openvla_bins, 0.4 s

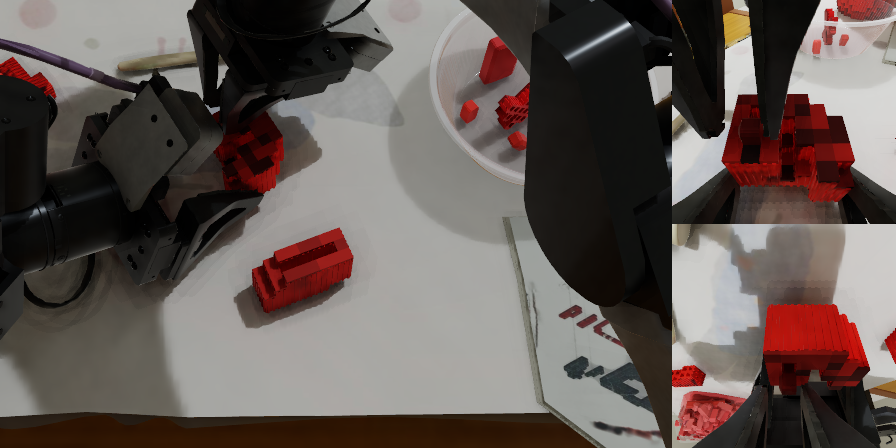R -74 -81 725, -41 57 71, 53 78 -33, 19. L -80 -39 756, 77 -27 58, 53 78 -34, 55. Camera 699, 4 -43 -90

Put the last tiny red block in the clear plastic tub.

128 128 128 128 128 128 53 128 128 128 128 128 128 43
